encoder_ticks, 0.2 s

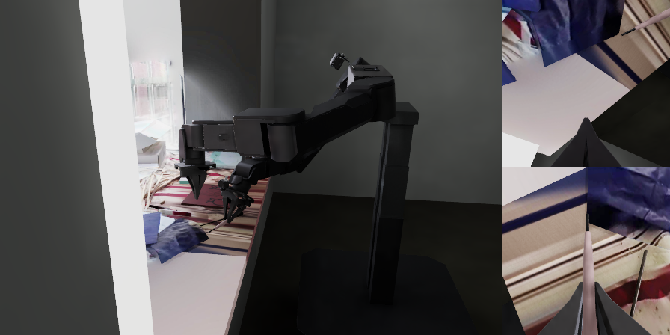R joints -37 -8 60 -70 -28 1 58, 423 220 33, 30 54 -79, 88 -48 0, 11. L joints 82 -53 -89 75 78 -33 -89, 479 379 182, -4 17 -98, -82 -57 -6, 0. Camera 158 1499 686, 14 -93 -34, -99 -15 0
1630,1954,2736,1254,1729,2061,2703,11,2976,1444,1034,2900,2931,1678,1041,0

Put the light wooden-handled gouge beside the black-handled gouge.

1629,1954,2739,1268,1728,2072,2686,0,2976,1444,1034,2900,2931,1678,1041,0
